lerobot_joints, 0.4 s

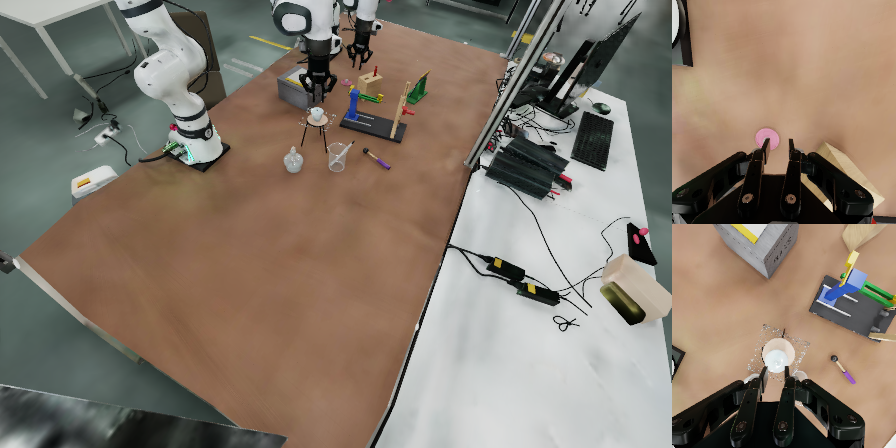R joints 3 -12 35 -140 8 131 -89, 357 -232 223, 0 1 -100, 85 53 1, 30. L joints -12 -10 -27 -166 -22 156 -114, 278 329 87, -3 -6 -100, 99 12 -4, 33. Camera 860 -1147 876, -22 54 -81, 89 46 7
{"right_j1.pos": 3.3, "right_j2.pos": -12.0, "right_j3.pos": 35.4, "right_j4.pos": -140.3, "right_j5.pos": 8.4, "right_j6.pos": 131.2, "right_j7.pos": -88.6, "right_grip.pos": 34, "left_j1.pos": -11.8, "left_j2.pos": -10.1, "left_j3.pos": -27.1, "left_j4.pos": -166.5, "left_j5.pos": -22.2, "left_j6.pos": 156.5, "left_j7.pos": -113.8, "left_grip.pos": 38}

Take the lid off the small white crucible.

{"right_j1.pos": 3.3, "right_j2.pos": -12.0, "right_j3.pos": 35.4, "right_j4.pos": -140.3, "right_j5.pos": 8.4, "right_j6.pos": 131.2, "right_j7.pos": -88.6, "right_grip.pos": 34, "left_j1.pos": -12.1, "left_j2.pos": -9.2, "left_j3.pos": -33.5, "left_j4.pos": -166.3, "left_j5.pos": -16.3, "left_j6.pos": 158.2, "left_j7.pos": -122.4, "left_grip.pos": 38}
